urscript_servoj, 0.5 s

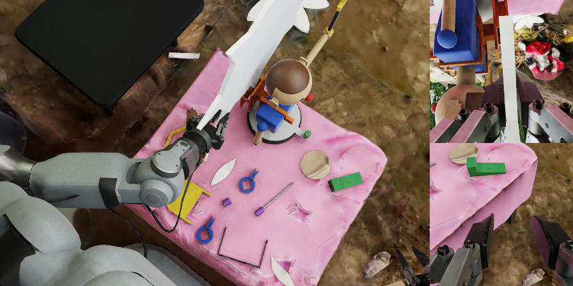R joints 20 14 -97 83 66 11 -31, 474 -344 152, 47 56 -68, 76 -64 0, 41. L joints 62 -44 6 -133 110 -27 69, 442 202 255, 81 8 -58, -9 100 1, 10. Camera 158 -1 1275, 20 16 -97, 64 -77 0
servoj([0.3557, 0.2408, -1.6966, 1.4540, 1.1598, 0.1945, -0.5333]) # right
rq_move(151) # right
servoj([1.0865, -0.7656, 0.1009, -2.3289, 1.9239, -0.4695, 1.2109]) # left
rq_move(230) # left

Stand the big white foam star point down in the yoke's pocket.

rq_move(152) # right
servoj([1.0971, -0.7695, 0.1746, -2.2403, 2.0049, -0.4004, 1.1457]) # left
rq_move(255) # left
